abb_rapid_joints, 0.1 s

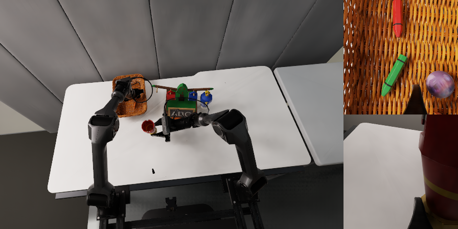R joints 30 129 -64 -71 -56 21, 303 93 101, 1 95 -33, 99 3 11, 43. L joints -10 136 -110 6 42 -24, 550 204 48, 38 -3 -92, 16 -98 10, 44. Camera -80 21 982, 47 -3 -88, -9 -100 -1
T_ROB_R: MoveAbsJ [30.2,129.0,-63.5,-71.3,-55.9,21.1], vmax, fine, tool0;
T_ROB_R: g_MoveTo 43.0;
T_ROB_L: MoveAbsJ [-9.9,135.7,-110.4,6.2,42.2,-24.2], vmax, fine, tool0;
T_ROB_L: g_MoveTo 44.2;

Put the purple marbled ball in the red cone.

T_ROB_R: g_MoveTo 29.9;
T_ROB_L: MoveAbsJ [-9.6,138.1,-111.9,6.2,40.5,-24.3], vmax, fine, tool0;
